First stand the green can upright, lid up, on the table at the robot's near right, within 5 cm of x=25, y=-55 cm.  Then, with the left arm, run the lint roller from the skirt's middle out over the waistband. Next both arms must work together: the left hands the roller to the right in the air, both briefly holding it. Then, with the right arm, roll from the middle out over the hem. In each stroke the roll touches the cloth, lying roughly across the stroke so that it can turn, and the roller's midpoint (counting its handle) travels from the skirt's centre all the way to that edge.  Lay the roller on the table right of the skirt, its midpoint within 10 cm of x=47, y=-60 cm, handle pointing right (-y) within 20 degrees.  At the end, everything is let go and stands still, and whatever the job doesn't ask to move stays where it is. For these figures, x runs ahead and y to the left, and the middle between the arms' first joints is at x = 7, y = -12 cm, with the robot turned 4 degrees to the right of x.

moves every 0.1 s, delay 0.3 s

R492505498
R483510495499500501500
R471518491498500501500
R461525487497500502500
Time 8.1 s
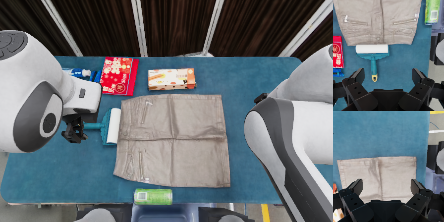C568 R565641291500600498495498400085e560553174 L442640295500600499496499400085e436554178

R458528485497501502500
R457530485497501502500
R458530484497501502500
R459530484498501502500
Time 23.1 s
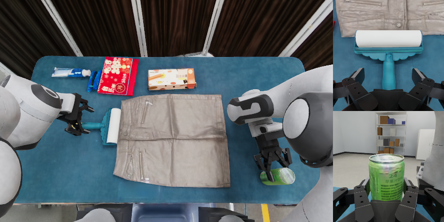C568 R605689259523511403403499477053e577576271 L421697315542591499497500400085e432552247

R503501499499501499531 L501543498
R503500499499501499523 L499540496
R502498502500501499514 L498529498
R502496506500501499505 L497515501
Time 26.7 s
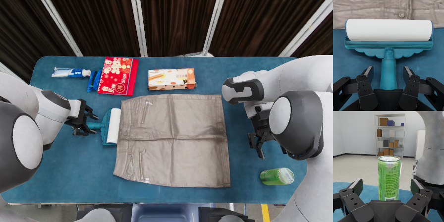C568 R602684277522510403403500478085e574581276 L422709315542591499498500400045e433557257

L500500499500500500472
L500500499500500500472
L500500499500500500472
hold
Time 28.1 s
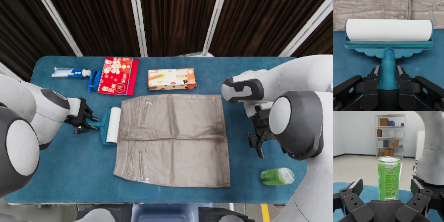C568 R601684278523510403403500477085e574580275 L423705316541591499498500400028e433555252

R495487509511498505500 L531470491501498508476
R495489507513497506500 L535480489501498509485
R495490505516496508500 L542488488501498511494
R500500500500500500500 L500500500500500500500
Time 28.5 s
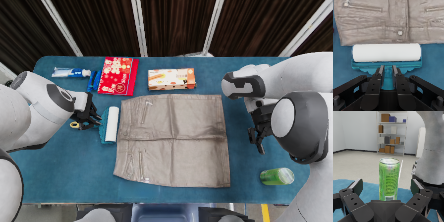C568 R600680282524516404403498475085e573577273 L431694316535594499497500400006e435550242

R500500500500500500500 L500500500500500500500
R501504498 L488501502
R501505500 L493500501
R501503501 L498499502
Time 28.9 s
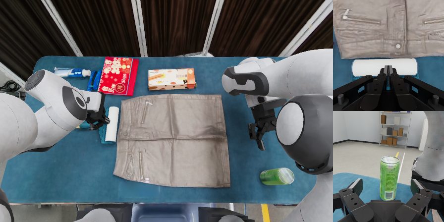C568 R599678284525523406404496473085e572574270 L438693315531595499497500400001e436548237

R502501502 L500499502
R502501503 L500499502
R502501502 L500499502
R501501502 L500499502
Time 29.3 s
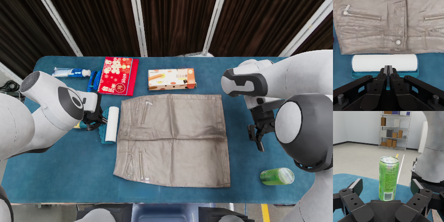C568 R599679283525522406404495473085e573575271 L436693314531595499498500400001e435548237

hold
hold
hold
hold
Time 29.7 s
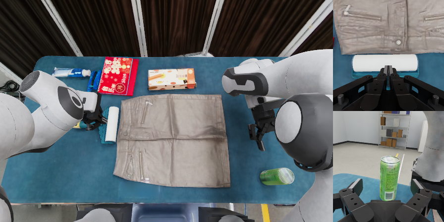C568 R600679284525522406404496474085e573575271 L436693315531595499498500400001e435549237

hold
hold
hold
hold
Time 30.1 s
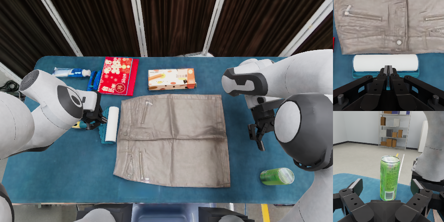C568 R600680284525522406404496473085e573575272 L436693315531595499498499400001e435549238

hold
L493502501500500499540
L487504501500500498540
L477508503500499496540
L470512505500498494540
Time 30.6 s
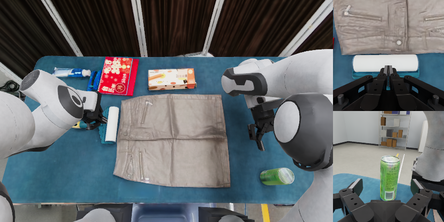C568 R600680284525522406404496473085e572575272 L436693315532595498497499400009e435549239

L467518506500498492540
L468522506500498492540
L477518506500498494540
L484520506500499496537
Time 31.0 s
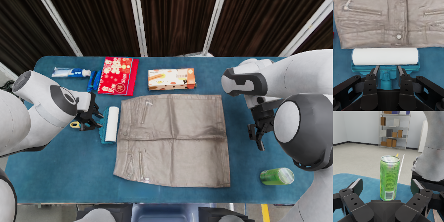C568 R600680284525522406404496474085e572575272 L429695315535594499498499400039e434550242

L490519506500499496528
L492519505500499496519
L493517504500499497511
L494515504
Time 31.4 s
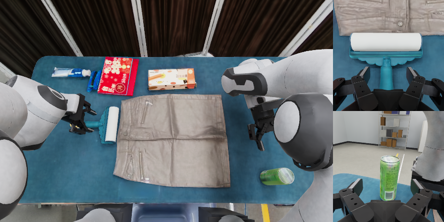C568 R600680284525522406404496474085e572575272 L422701316540592498498499400078e433554250

L497513504
L499511504
L500511504
L500511504501498498500
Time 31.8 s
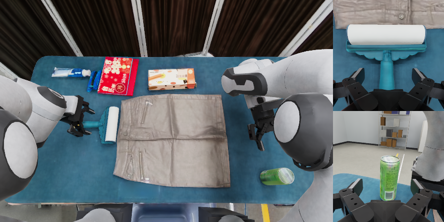C568 R600680284525522406404496474085e572575272 L420705316540592498498498400084e433556254

L499511504
L500508503
L500505503
L501503503
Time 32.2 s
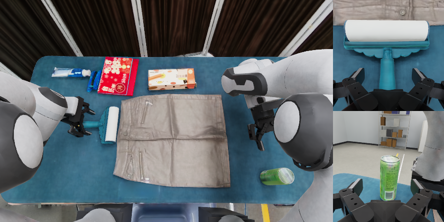C568 R600680284525522406404496474085e572575272 L419708316541591497499498400084e433558257

L502501504
L502501504
L502501503
L501501502
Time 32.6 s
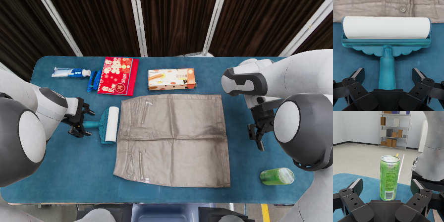C568 R600680284525522406404496474085e572575272 L419709316541591497498498400084e433558258

hold
hold
hold
hold
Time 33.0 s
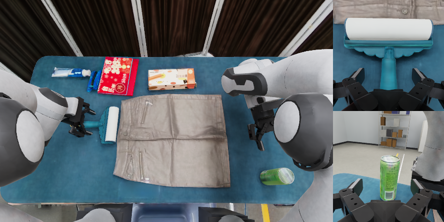C568 R600680284525522406404496474085e572575272 L419709317542591499500499400084e432558259

hold
L499502500501500501460
L499503500501500501460
L500503500500500500460
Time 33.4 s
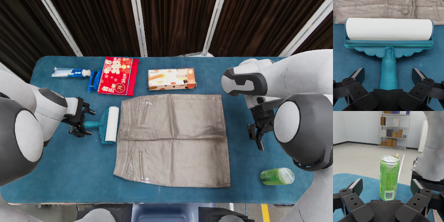C568 R600680284525522406404496474085e572575272 L419709317542591499500499400083e432558259

L500502499500500500460
L500501499500500500460
L500500500500500500460
L499500500500500500460
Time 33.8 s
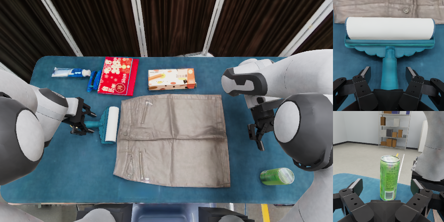C568 R600680284525522406404496474085e572575272 L419710317542591499500499400049e432559259

L499500500500500500465
L500500500500500500472
L500500500500500500472
R499495503 L502487499500500501472
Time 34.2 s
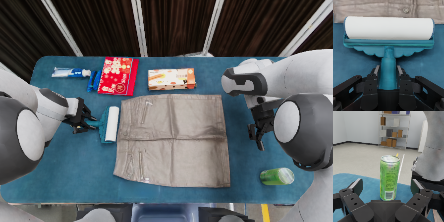C568 R600680284525522406404496474085e572575272 L419710317542591499500499400028e432559259

R498491507 L505474499
R496488510504499502500 L512461498500501504490
R495486512507498504500 L520450496500500506490
R494485512509497506500 L526445492500500508490
R493486511511495508500 L537452487500499508490
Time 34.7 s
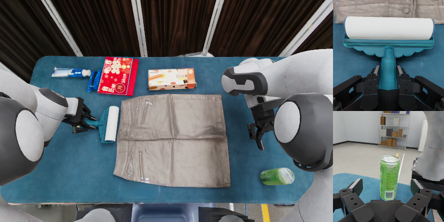C568 R599678286525524406404497474085e572573270 L419706318540591499499500400028e433556255

R493488507513494509500 L545462483500499509490
R493489503513494509500 L548472480500498509490
R493489500514494510500 L551482479500498509490
R493490499514494510500 L552488480500499509490
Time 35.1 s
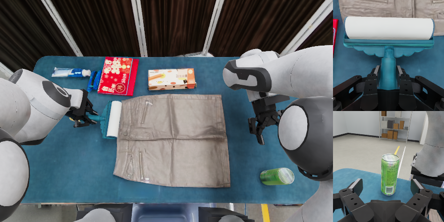C568 R598675291526537411405495471085e571568265 L429695319533594499498500400028e435551245

R493490498514494510500 L550491481500499509490
R492490498514494510500 L549492482500499510490
R492490497514493511500 L548492483501499510490
R492491497514493511500 L548491484501498510490
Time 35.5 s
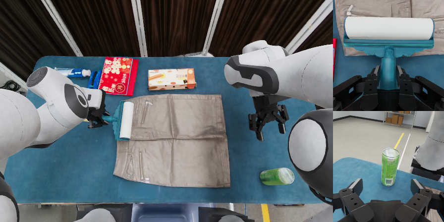C568 R596673293526550417406493466085e570562258 L442693316526597499498499400028e437549238

R491491496514493510500 L548491485501498509490
R491491496515493510500 L547491485501498509490
R490491496515493510500 L546491486502498509490
R490491495515493510500 L545491486502498510490
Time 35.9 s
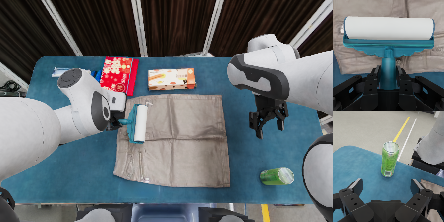C568 R593670295525564427409491461085e568556248 L457692314516599498498498400028e440548235

R490491495514493510500 L545491487502498510490
R490491494514493509500 L545490488502499510490
R490492495514493509500 L546490491502499510490
R490492495514492509500 L546491492501498510490
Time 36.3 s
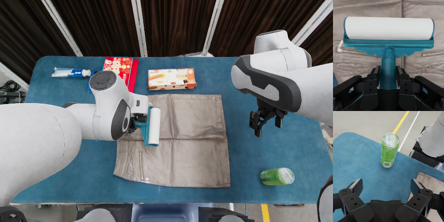C568 R590667297521578441411490455085e566550236 L473692311506600498497498400028e444548233

R490492495514492509500 L545493493500498510490
R490492495515492509500 L545497494500498511490
R490492495515493509500 L545500494500498511490
R491493495515493508500 L544503495500498512490
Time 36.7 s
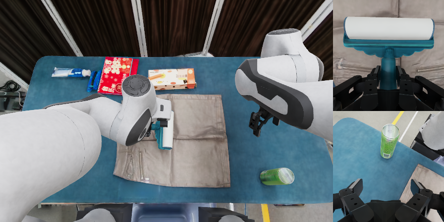C568 R586665298517587454415490449085e563547225 L488689308499600500497500400028e448548234

R491492494515492508500 L545505496500498511490
R491493495515492508500 L544507497501498510490
R491493495514492508500 L543508498501498510490
R494495494510494506500 L529506500501498508490
